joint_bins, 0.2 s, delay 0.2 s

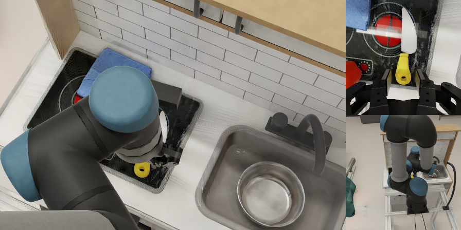R joints -212 -89 157 -161 -87 -40, 304 -19 106, 8 1 -100, 14 -99 0, 36. Camera 82 -179 945, 34 16 -93, 43 -90 0

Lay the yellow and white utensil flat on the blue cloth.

128 136 129 119 128 128 107
